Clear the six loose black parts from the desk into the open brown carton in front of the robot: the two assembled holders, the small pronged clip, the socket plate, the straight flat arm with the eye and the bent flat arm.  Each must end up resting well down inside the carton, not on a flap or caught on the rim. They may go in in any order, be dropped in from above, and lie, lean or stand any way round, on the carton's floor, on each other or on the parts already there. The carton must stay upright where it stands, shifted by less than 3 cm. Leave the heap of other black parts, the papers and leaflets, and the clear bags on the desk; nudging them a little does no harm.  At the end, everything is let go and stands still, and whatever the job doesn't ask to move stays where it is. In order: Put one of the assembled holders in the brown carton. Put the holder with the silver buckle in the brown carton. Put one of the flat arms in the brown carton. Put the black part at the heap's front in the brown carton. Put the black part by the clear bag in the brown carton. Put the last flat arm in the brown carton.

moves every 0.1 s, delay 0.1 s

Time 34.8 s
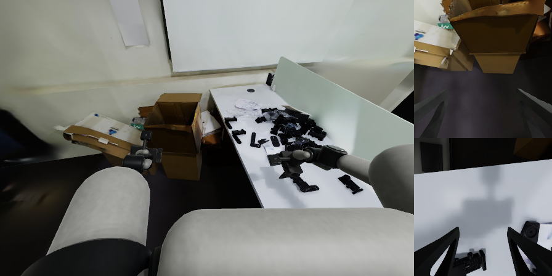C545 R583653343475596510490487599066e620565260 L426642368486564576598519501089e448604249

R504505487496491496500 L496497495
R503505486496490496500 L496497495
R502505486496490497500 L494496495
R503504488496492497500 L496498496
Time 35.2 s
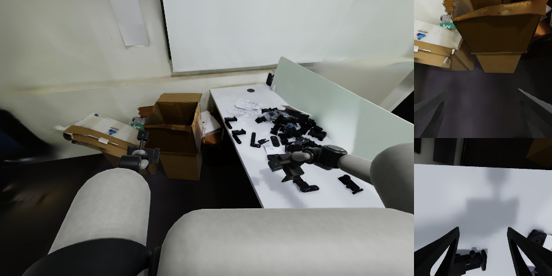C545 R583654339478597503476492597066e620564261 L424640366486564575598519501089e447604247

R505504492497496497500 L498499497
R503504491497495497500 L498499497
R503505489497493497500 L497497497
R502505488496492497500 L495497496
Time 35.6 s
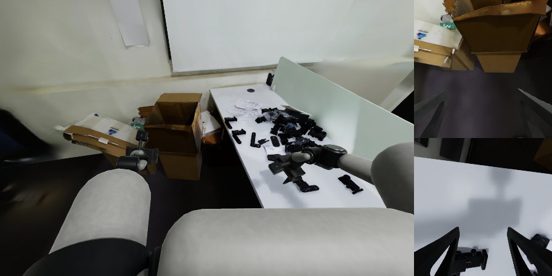C545 R583654337481598498468495595066e620564261 L423640365487564575598519501089e446604246

R503504491497495498500 L497498498
R503503495
R502503496
R502503496
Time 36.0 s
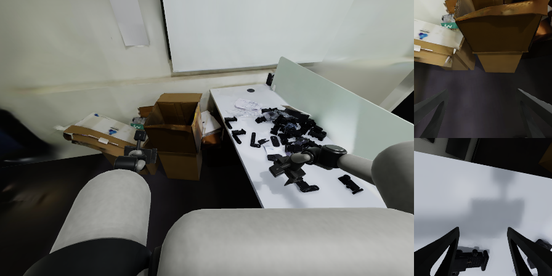C545 R584655335482598495463498593066e620564261 L422639365486564575598519501089e446604246

R502503496
R501503496
R501503496
R501502498
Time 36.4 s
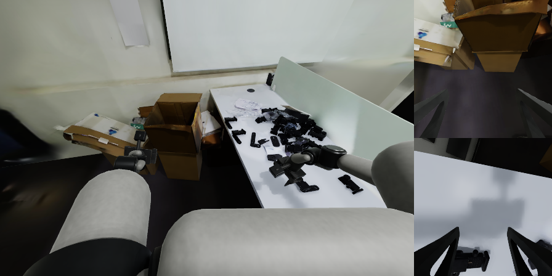C545 R584655335483598495463498593066e620564261 L422640364487565575598519501089e446604246

R501501499
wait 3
B505502501
B509503501
B514505500
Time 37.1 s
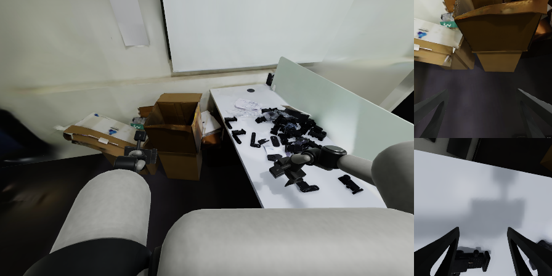C545 R584656335483598495463499593066e620564262 L422640364487565575598519501089e445604246

B517507500
B518507500
B518508500
B518508500
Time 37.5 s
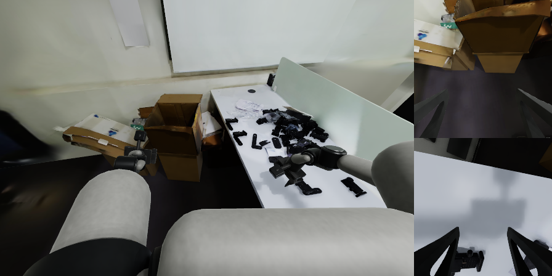C545 R580653333483598495463499593066e616561260 L419637364487565575598519500089e441601246

B518508500
B518507500
B518507500
B518507500
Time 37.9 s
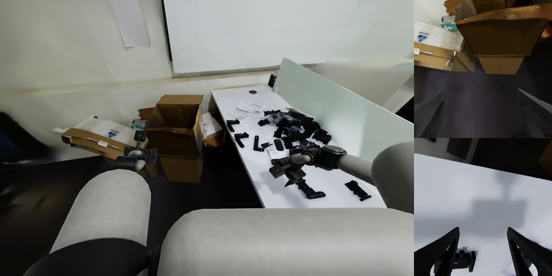C545 R585653333483598495463499593066e621562259 L423637364487565575598519500089e446601245

B518508500
B518508500
B519508500
B519507500
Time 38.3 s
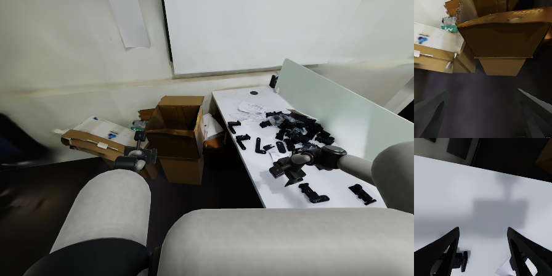C544 R581656337483598495463499593066e617564264 L419640367487565575598519501089e442604249

B519507500
B518507500
B518508500
B518508500
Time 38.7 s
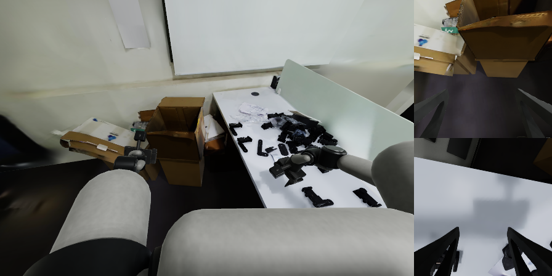C545 R583654335483598494462499593066e620563263 L421638365486565575598519502089e445602246

B518508500
B518507500
B518507500
B518507500
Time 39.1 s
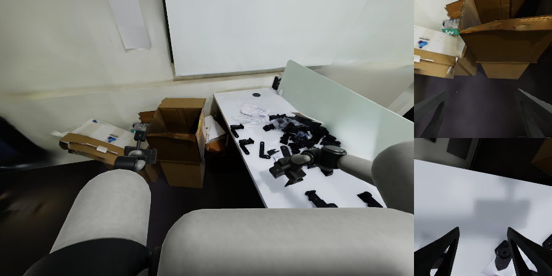C545 R584658335483598495463499593066e621566262 L422642365487565575598519501089e446606246

B518508500
B518508500
B518508500
B518507500
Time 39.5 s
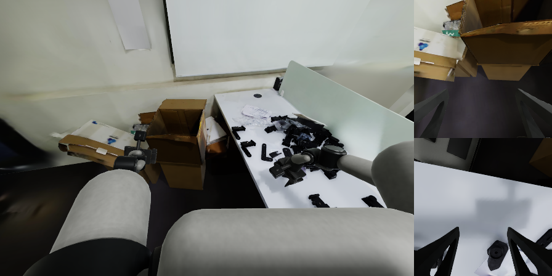C545 R587656334483598495464499593066e622564261 L425639366488565575598519500089e447604247

B518507500
B518507500
B518508500
B519508500
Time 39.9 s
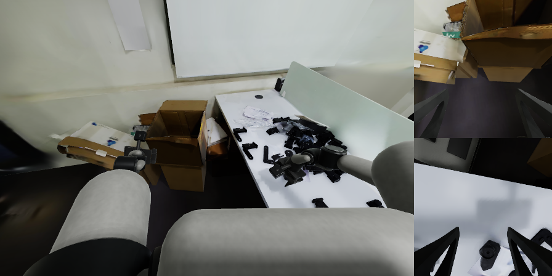C545 R581655335483598495463499593066e617563262 L419639366487565575598519501089e442603248

B519508500
B519507500
B518507500
B518507500
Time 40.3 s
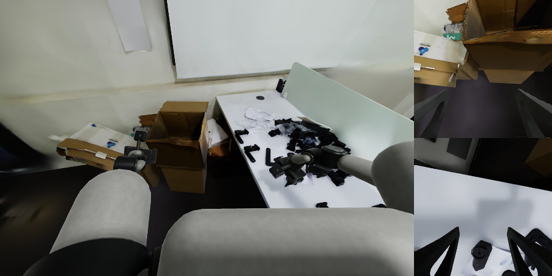C545 R586654336483598495463499593066e622562263 L424638368487565575598519500089e447602249

B518508500
B518508500
B518508500
B518507500
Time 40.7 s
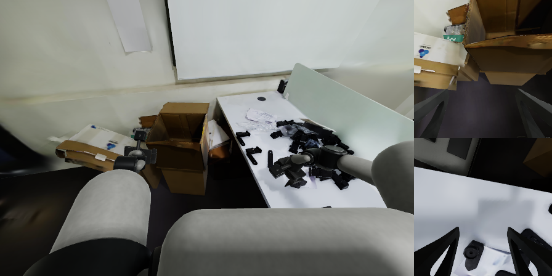C546 R585657331483598495464499593066e621565258 L424641364488565575598519499089e445605245

B518507500
B518507500
B518508500
B518508500
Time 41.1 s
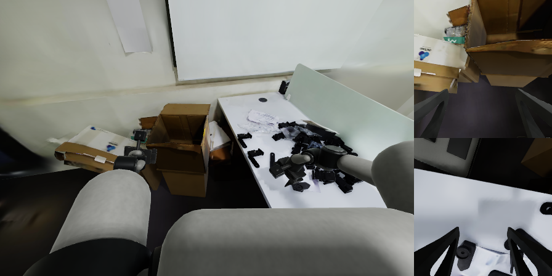C544 R587657340483598495462499593066e624565267 L425641369487565575598519501089e449605251

B518508500
B519507500
B519507500
B519507500
